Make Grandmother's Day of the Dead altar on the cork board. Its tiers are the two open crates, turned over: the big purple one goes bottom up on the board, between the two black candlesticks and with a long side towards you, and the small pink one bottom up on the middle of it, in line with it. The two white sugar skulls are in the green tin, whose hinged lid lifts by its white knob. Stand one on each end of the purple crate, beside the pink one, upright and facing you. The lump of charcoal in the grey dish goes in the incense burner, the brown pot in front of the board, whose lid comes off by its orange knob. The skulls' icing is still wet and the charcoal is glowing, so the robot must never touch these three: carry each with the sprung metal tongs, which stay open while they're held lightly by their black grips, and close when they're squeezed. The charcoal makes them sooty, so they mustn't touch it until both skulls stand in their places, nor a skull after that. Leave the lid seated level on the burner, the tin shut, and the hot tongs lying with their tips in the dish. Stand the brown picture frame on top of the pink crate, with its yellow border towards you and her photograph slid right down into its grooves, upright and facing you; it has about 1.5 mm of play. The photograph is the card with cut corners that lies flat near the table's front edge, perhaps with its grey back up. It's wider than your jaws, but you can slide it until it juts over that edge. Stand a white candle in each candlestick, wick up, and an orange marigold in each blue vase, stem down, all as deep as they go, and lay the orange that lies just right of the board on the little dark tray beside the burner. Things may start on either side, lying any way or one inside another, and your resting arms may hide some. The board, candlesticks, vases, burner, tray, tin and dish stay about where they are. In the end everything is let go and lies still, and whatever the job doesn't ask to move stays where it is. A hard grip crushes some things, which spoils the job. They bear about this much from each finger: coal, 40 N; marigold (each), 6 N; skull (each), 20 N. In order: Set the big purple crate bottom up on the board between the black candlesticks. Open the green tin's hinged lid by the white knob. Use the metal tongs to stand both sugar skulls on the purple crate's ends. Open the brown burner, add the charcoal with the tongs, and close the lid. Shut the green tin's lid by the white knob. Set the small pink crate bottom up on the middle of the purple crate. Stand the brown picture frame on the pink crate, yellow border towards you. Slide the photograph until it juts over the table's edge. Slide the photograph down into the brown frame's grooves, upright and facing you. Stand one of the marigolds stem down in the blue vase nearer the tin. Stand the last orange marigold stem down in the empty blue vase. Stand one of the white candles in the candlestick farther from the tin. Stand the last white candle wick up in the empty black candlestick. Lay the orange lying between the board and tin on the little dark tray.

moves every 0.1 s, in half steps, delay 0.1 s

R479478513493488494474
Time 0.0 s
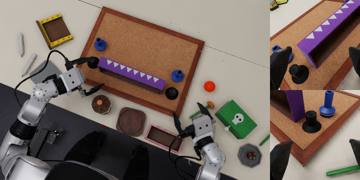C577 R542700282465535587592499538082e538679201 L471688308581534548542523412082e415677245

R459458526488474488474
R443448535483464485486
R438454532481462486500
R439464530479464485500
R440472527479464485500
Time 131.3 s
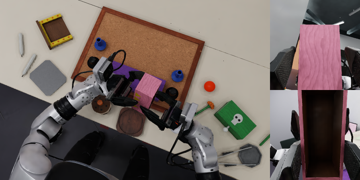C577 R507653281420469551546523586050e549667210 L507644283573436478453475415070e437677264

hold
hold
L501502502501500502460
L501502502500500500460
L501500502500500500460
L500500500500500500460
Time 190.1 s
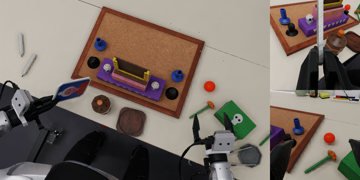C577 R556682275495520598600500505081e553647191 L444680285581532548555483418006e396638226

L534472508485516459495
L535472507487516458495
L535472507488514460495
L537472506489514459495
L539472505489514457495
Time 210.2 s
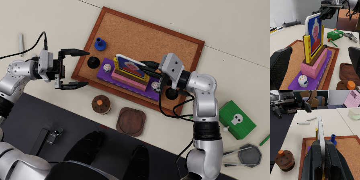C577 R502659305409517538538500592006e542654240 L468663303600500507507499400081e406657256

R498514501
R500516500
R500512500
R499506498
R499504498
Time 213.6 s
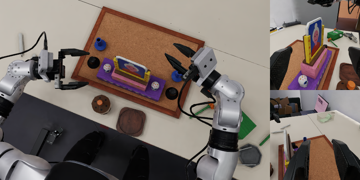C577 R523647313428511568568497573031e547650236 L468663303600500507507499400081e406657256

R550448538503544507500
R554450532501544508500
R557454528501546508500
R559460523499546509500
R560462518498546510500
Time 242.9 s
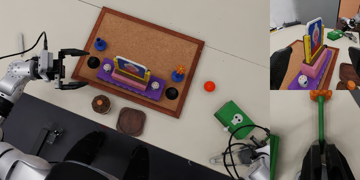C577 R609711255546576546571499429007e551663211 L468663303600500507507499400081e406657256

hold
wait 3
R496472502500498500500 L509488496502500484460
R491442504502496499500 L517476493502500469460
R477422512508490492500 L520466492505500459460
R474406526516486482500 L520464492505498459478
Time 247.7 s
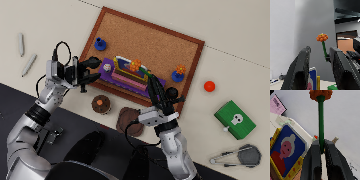C577 R509651295463482591578441520007e543674212 L479649299578437506507499400027e421677255

R465480510514488488500
R471482508513490490500
R473480507515490489500
R471478508515490489500
R476480506514492492500
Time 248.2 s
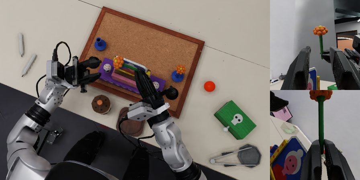C577 R501649298453479586572434523007e542674219 L479649299578437506507499400027e421677255

R480480504512492493500
R482480503512492493500
R482480503512492493500
R482480503513492495500
R486480502513494495500
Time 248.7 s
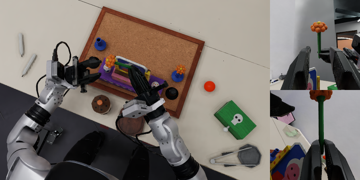C577 R496648300448478582568430524007e542674222 L479649299578437506507499400027e421677255

R491480499511496495500
R495480498509498496500
R497480497509498496500
R497480497509498496500
R497480497508498499500
R499480498508498499500
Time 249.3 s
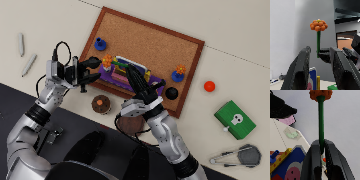C577 R495648300446477581566429524007e541673223 L479649299578437506507499400027e421677255

R499486498506500500500
R502490499
R503494501
R502496499
hold
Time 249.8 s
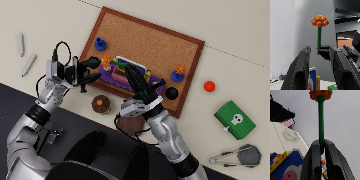C577 R495646300446475580566428522007e541673224 L479649299578437506507499400027e421677255

hold
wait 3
L517488499501500502500
L534478499502500504500
L544472497
L545474499500502504500
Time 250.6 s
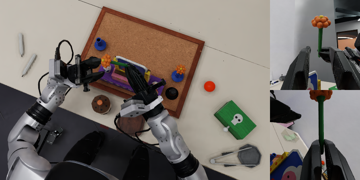C577 R495646299446475580566428522007e541673224 L483645299578438506507500400027e422676257

L543474499
L540474498
L525484498
L513496499
L504500498
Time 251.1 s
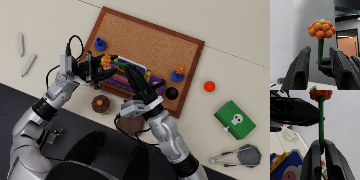C577 R495646299446475580566428522007e541673224 L490641299579439505507500400027e425675260

hold
hold
L502500499501500502480
L502500499501500502480
L500500500501500502490
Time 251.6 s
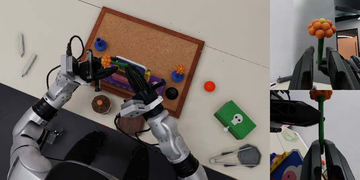C577 R495646299446475580566428522007e541673224 L490641299579439506507500400012e425676260

hold
hold
hold
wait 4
R500500500500500500540
R500498500500500500540
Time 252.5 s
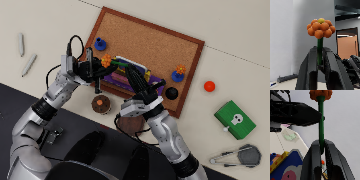C577 R495646299446475580566428522020e541673224 L491641299580440505507500400007e425675260

R500498500500500500540
R500500500500500500540
R501500502500500500530
R501500502500500500514
hold
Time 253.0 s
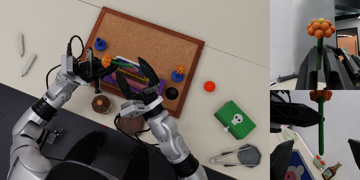C577 R495646299446475580566428522081e541673223 L491641299580440505507500400007e425675261

hold
hold
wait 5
R516508476 L503504527497492508500
R535516453498500501500 L503510555492484518500
R534516447 L504514561490484522500
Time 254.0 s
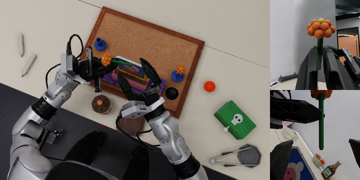C577 R497647298447476581566428522081e542673221 L491641301581442507509500400007e424675261

R538510452495502509500 L502526562487482527500
R548514454491506515500 L499534565486478530500
R540512466493506514500 L498528548490482524500
R543510473490508517500 L495532545490482524500
R555518475483512522500 L494540548487480527500
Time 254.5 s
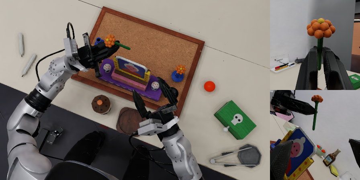C577 R507652289452478585571433523081e546672206 L490646314588459523523495403007e423670265

R546518481484510518500 L495532539490484522500
R547516483484512520500 L495542535490482524500
R558522482480514524500 L489552537487480527500
R548522484482512518500 L490542528490484524500
R548520486482512520500 L488552524488484524500
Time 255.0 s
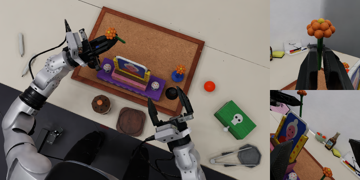C577 R519657285464484592582448523081e546670197 L488654322589477538538494408007e421667265

R558528484477514523500 L484562524488480529500
R548526486480512519500 L485552517490484524500
R553526487480514519500 L481566512488482524500
R561532485475516523500 L476580510486478528500
R551530487480514519500 L479566507488482524500
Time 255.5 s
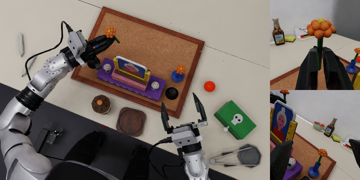C577 R530662282474492596590463521081e546667191 L485664326586494550550495414007e418666265

R549526488480512519500 L477566501490484524500
R554530484478514520500 L472578496488482524500
R554532484478514520500e496490480 L469580493488482524500
R556532483478514520500 L481550495492490516500
R557532485478514520500 L490524498495496509500
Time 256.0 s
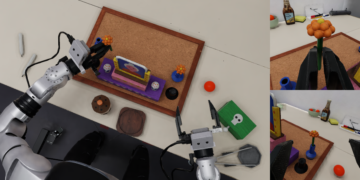C577 R541667279484502599597479516081e546664187 L480677326579512561561499421007e415667261

R554532484477514518500 L493516499498498505500
R534522488484510513500 L495512498
R528520488485508511500 L495512498
R528520488487508510500 L495510498
R530522490487508510500 L495510498
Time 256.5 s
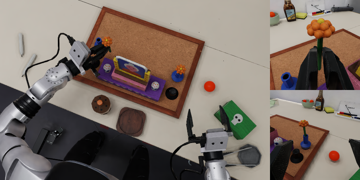C577 R550671277491511599599491510081e546662185 L480678326578514561562500421007e415667261

R526520489489506509500 L497506499
R522518491490506506500
R520516492490506506500
R520516492490506506500
R520516490490504506500
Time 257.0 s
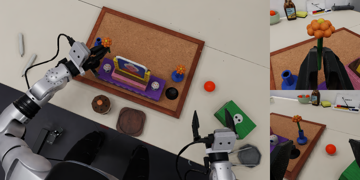C577 R555673276494517598600498506081e547661185 L479679325577515561562500422007e415667261

R516514491491504504500
R510512494493502503500
R506510493
R504508494
R504506494
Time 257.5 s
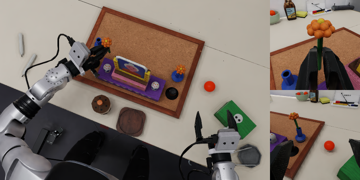C577 R556674275494519598600500506081e547660185 L479679325577515562562500422007e415667261

R504506494
R503504497
hold
hold
hold
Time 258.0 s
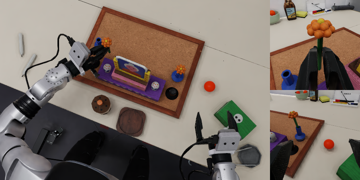C577 R556675275495520598600501505081e547659185 L479679325577515562562500422007e415667261

hold
L484500520
L470502536498502501500
L472500536
L474488537
L477484533
L478484535
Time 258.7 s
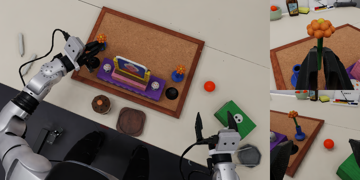C577 R556675275495520598600501505081e547659185 L473682331577518561562499421007e416666262

L482486529
L490484522
L492486518
L494486518
L493488520504500498500
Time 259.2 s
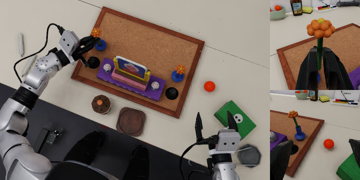C577 R556675275495520598600501505081e547659185 L470682334577518561562499422007e417666264

L492488518
L492490518
L495490515
L498490512
L500490506
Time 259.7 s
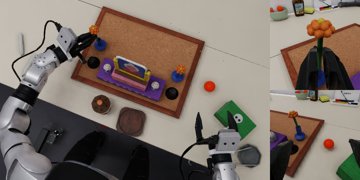C577 R556675275495520598600501505081e547659185 L468683337577517561562499421007e418666265

L502490506
L502490506
L502490506
L502492504
L503494501
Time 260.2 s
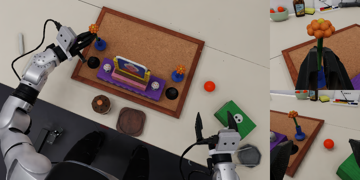C577 R556675275495520598600501505081e547659185 L468682338577517561562500422007e419665266

L502496499
hold
hold
hold
hold
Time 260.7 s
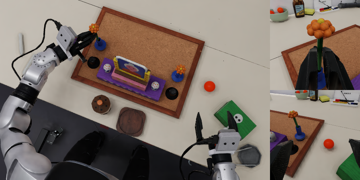C577 R556675275495520598600501505081e547659185 L469681338578516561562500421007e419665266

L499506503
L499512503
L500516504
L503516501
L503524501
L502528499
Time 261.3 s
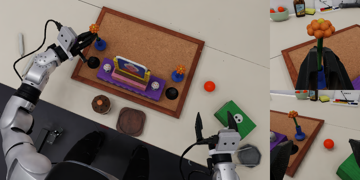C577 R556675275495520598600501505081e547659185 L469684338577516561562499422007e420667266

L500526500
L499522498
L501520497
L503520497
L504522498
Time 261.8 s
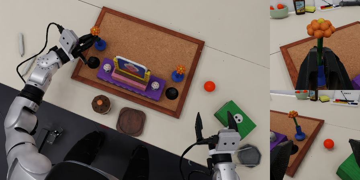C577 R556675275495520598600501505081e547659185 L469688338577515562563499422007e422668266

L504520498
L501514497
L501508497
L503506497
L503506497
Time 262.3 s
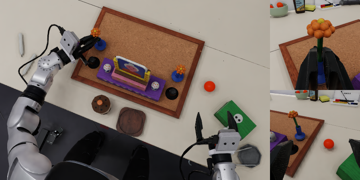C577 R556675275495520598600501505081e547659185 L469690339577515562563499422007e424669266

L503506497
L503506497
L503504497
L502502499
hold
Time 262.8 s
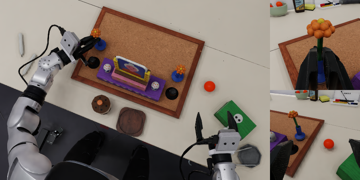C577 R556675275495520598600501505081e547659185 L469691338577516561562500422007e424669266

L502500499500502500540
L500500500500500500540
L500500500500500500540
L500500500500500500540
L500500500500500500530
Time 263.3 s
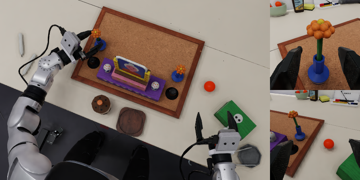C577 R556675275495520598600501505081e547659185 L469691338578516561562500421067e424669266

L500500500500500500514
hold
hold
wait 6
L480490484
L458478468501502502500
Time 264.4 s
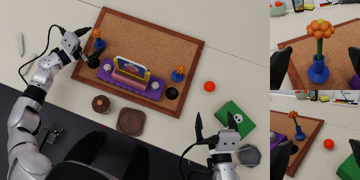C577 R556675275495520598600501505081e547659185 L469690337578516560561501421081e422668265

L454474463505506507500
L464474470508508510500
L476480478512514514500
L478488479516516517500
L485494485519520525500
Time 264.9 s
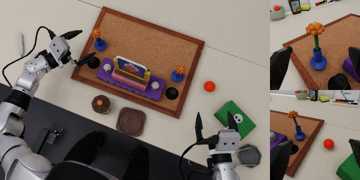C577 R556675275495520598600501505081e547659185 L462685332581519556555510417081e414665262

L486500488520522528500
L488504492522522532500
L491500493524522531500
L491500493524524531500
L491498493524524531500
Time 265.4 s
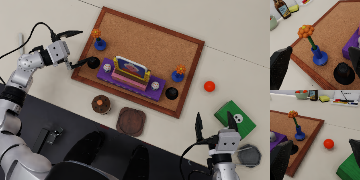C577 R556675275495520598600501505081e547659185 L461684329586529543531536412081e414662264

L489498494524524531500
L488500492522522532500
L487500490522522532500
L487500490524524531500
L485498489524524531500
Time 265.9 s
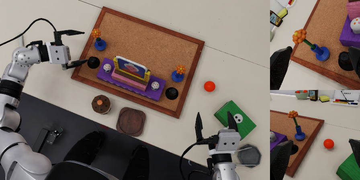C577 R556675275495520598600501505081e547659185 L460683327585542532504556417081e415658267

L483498490523524529500
L481500486521524530500
L479498487523522529500
L477500486524522531500
L479498485524524531500
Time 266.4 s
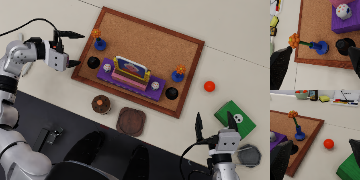C577 R556675275495520598600501505081e547659185 L457682324579556525475567430081e414655268

L479498485523524529500
L474500485523524529500
L472500484523524529500
L470500484523524529500
L468500485523524529500
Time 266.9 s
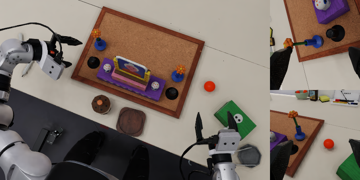C577 R556675275495520598600501505081e547659185 L453682321571568521450569448081e413651268

L468500485525524529500
L463502485525524529500
L461502484525524529500
L454510482521524530500
L451512481521522530500
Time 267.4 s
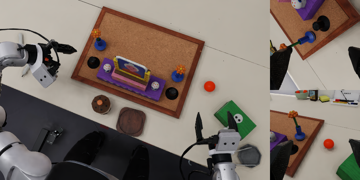C577 R556675275495520598600501505081e547659185 L447682317558578522426562474081e411647266

L445514482521522530500
L443516483523522529500
L439516484523524529500
L434518486523524529500
L426518490526522530500
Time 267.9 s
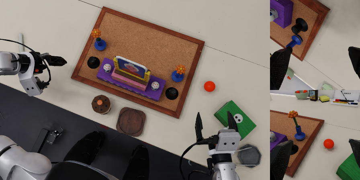C577 R556675275495520598600501505081e547659185 L437686313545585525412547499081e407646262

L420520490526522530500
L418522491526522530500
L415524494526522530500e472470453
L438512502520514522500e479464465
L447510507521516519500
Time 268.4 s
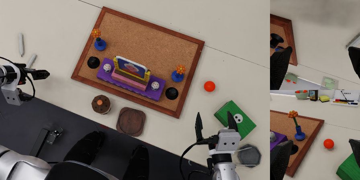C577 R556675275495520598600501505081e547659185 L420692308531590532406525521081e402646254

L446518505520516516500
L433522500517514521500
L443512509518512516500e494478485
L450514506514508514500e498476490
L456516503509506511500
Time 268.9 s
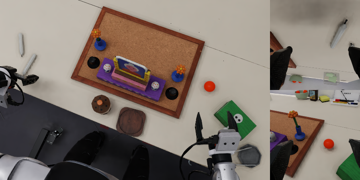C577 R556675275495520598600501505081e547659185 L410696309525589539407511534081e399642249

L466514501507504506500
L464512498503502507500
L466510497504502509500
L466514492501500508500e503482503
L466514492501500508500e504478505
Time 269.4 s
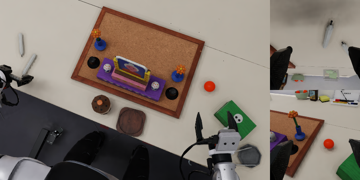C577 R556675275495520598600501505081e547659185 L406698309523587543408505540081e399640248

L469514493
L472512494502498504500
L475510493
L481504497e502490504
L483504496498496505500e503490503
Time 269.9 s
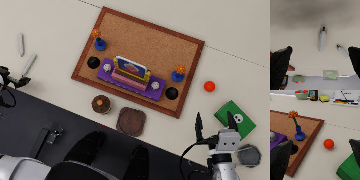C577 R556675275495520598600501505081e547659185 L403700309522587544409502542081e400638249

L483502496
L486502497
L486500497
L488500498
L490500498
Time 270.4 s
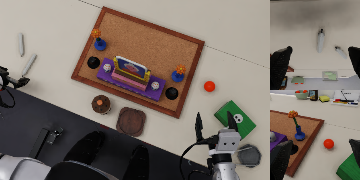C577 R556675275495520598600501505081e547659185 L402700309521587544409502541081e400638249

L495500498
hold
hold
hold
hold
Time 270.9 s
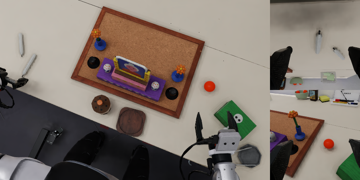C577 R556675275495520598600501505081e547659185 L401700308520588544408501540081e400637249

hold
L502504504500502500460
L503508507500502500460
L502520516501502502464
L502532514497500503483
L501530513495500504493e509522522
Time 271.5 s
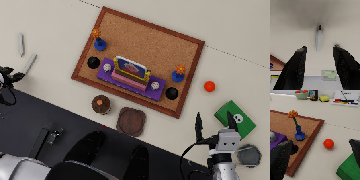C577 R556675275495520598600501505081e547659185 L403701312522586546409502540035e400640251

L497532503493500505500e508512520
L497528503
L500524506
L500518506
L500516506
